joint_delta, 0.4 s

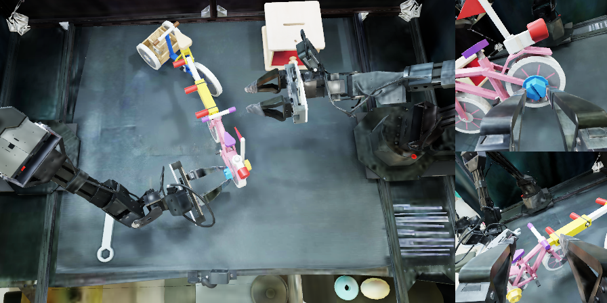R joints -18 -22 61 -31 -38 48, 44 -82 233, -3 100 -9, 92 -1 -40, 54. L joints -32 30 33 -58 -74 43, -90 -17 101, 38 -93 -3, -88 -35 -33, 23. Camera -290 -27 914, 30 0 -95, -3 -100 -1

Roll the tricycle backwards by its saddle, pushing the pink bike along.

R492521371492675507499 L519539426468494483477
